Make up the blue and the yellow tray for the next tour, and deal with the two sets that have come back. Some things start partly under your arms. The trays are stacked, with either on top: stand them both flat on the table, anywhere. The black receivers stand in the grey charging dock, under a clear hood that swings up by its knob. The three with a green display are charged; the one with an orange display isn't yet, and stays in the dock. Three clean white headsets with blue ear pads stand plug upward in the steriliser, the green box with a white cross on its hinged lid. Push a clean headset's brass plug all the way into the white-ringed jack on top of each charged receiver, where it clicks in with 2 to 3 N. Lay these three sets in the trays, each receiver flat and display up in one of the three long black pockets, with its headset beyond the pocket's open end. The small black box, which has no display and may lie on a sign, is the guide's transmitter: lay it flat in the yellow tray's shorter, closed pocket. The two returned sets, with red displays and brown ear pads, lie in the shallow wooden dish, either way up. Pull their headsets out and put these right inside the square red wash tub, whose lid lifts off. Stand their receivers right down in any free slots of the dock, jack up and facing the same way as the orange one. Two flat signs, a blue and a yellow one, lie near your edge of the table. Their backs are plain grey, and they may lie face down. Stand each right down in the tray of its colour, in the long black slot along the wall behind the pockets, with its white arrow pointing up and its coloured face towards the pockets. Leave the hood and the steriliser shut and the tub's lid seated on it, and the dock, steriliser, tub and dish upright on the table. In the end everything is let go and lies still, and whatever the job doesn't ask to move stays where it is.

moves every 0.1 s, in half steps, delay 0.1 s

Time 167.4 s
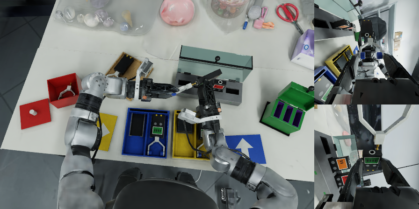C570 R539638315486479597514403481040e572630239 L518637304599509496508403477054e457624272

L513512508
L515510508
L516510510
R493500497 L515510508
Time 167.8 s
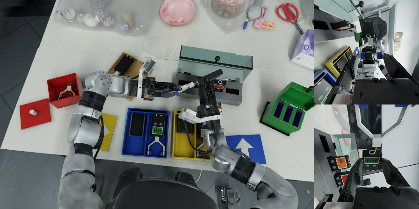C570 R540638315488479597513403481040e572630239 L520637306599509496508403477054e459623273

R489500498 L516510510
R485498496501494504490 L518508511
R485498496501494504490 L520508513
R481498497501492504490 L512508510
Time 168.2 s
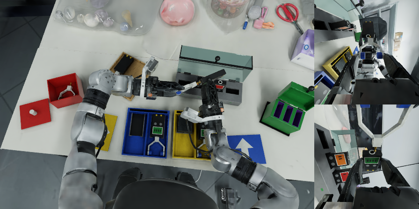C570 R542639315490480597511402481040e572629239 L522637306599510495508403479054e461621274

R477496496501490504490 L506508509
R475496496501490506490 L505506507
R475496496501490506490 L505506507
R475496496501490506490 L505506507
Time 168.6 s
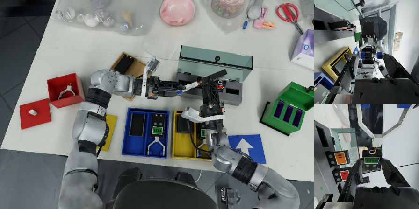C570 R543639315490480598510402481040e572629239 L523638306599509495508403479054e462621274

R475496496501490506490 L505506507
R475494496501490506490 L505506507
R475494496503490504490 L503506508
R475494496503490504490 L505506507
R475494496503490506490 L505506507
R475494496503490506490 L505506507
R475494496501490504490 L503506508
R475494496501492504490 L505506507
R475494496501492504490 L505506507
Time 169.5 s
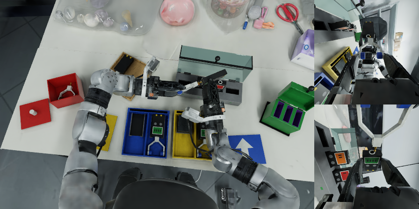C570 R543639315490480598510402481040e572629239 L523638306599510495508403479054e462621274

R475494496503492506490 L503506508
R475494496503490506490 L503504508
R475494496503490506490 L505504507
R475494496503490504490 L490506500
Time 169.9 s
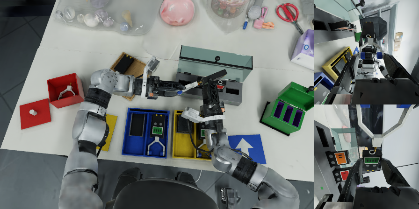C570 R543639315490480598510402481040e572629239 L523638306599510495508403479054e461621274

R475494496503490504490 L477506494
R479494495503492504490 L479502493
R489496498 L484496490
R504498501 L480500491
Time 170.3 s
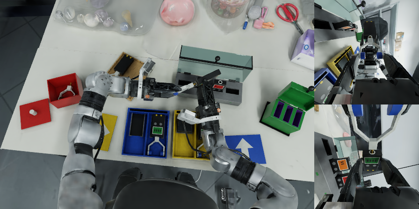C570 R538638314485479597515403481040e572630239 L520638306599511496510403477054e458623272

R511502502 L480502489
R509502503 L482502491
R506502501 L487502492
R506502501 L496502499
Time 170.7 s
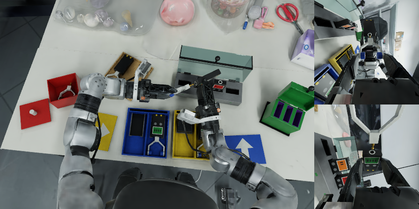C570 R538638314485479597515403481040e572630239 L517638304599511496509403476054e456624271

L507504503
L511504506
L509508505
L502510502
